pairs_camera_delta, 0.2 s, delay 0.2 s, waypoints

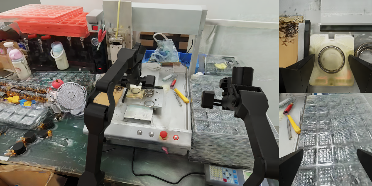R 324 37 749, 15 5 99, 98 12 -15, 86. L -18 -22 936, 7 47 88, 98 11 -14, 55. Camera 778, 0 -78 -62

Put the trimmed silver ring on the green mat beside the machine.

R: position x=+0 y=+0 z=+0 rotation rx=+0.1 ry=+0.0 rz=+0.0 | L: position x=+0 y=+4 z=+3 rotation rx=+0.0 ry=+0.1 rz=+0.0 grip=+1
